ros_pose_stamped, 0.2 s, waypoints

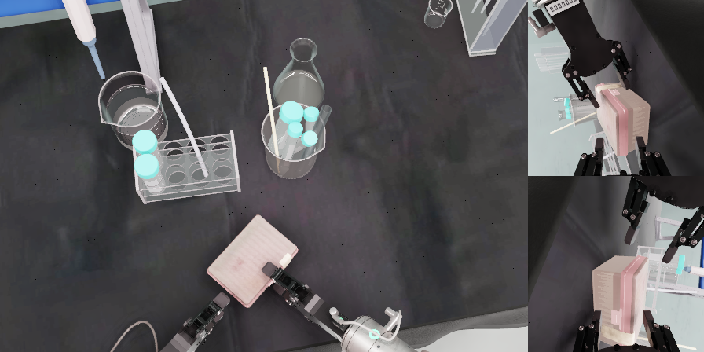R 328 -45 45, 70 59 -39, 30 25 92, 50. L 298 46 63, 61 -71 -36, -23 27 -93, 38. Camera 163 1 985, 33 -5 -94, -16 -99 0
right_pose: {position: {x: 0.3283, y: -0.0445, z: 0.0445}, orientation: {x: 0.352, y: 0.756, z: 0.500, w: 0.232}}
right_gripper: {position: 0.0498}
left_pose: {position: {x: 0.2978, y: 0.0459, z: 0.0634}, orientation: {x: -0.285, y: 0.773, z: -0.531, w: 0.199}}
left_gripper: {position: 0.0380}

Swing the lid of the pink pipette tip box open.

right_pose: {position: {x: 0.3173, y: -0.0513, z: 0.0442}, orientation: {x: 0.365, y: 0.756, z: 0.500, w: 0.212}}
right_gripper: {position: 0.0497}
left_pose: {position: {x: 0.3002, y: 0.0414, z: 0.0606}, orientation: {x: -0.282, y: 0.774, z: -0.532, w: 0.197}}
left_gripper: {position: 0.0370}
